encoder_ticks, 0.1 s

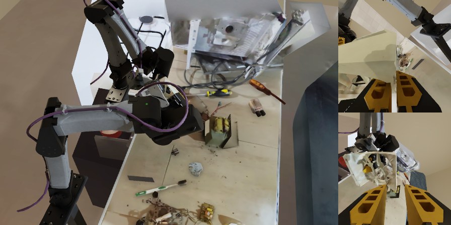R joints 17 99 102 -66 -67 -103, 308 -27 336, -10 93 -35, 72 31 62, 31. L joints -21 74 26 35 67 64, 219 36 208, 4 -100 -9, -62 5 -78, 5. Camera 452 -639 1040, -15 62 -77, 97 25 1
2238,3178,3209,1298,1289,880,31,1811,2888,2338,2450,2806,2775,5

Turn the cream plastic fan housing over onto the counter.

2265,3162,3158,1401,1301,951,30,1811,2888,2338,2450,2806,2775,0
